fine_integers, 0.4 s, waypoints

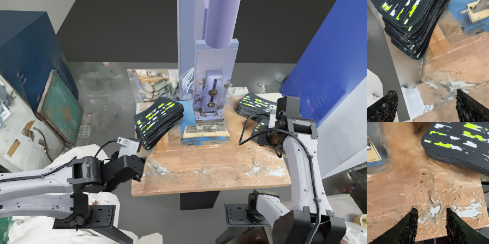R 219 -351 168, 39 -7 -92, -18 -98 0, 30. L 166 116 139, 70 -23 -67, -31 -95 1, 58. Camera -176 -43 853, 57 -1 -82, -1 -100 0
21901,-35079,16808,30282,-2826,6336,3017,16576,11647,13886,27225,-4279,12083,5827

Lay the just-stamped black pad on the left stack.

21904,-35066,16798,30288,-2836,6333,2956,16770,12361,14864,27355,-4021,12474,5818
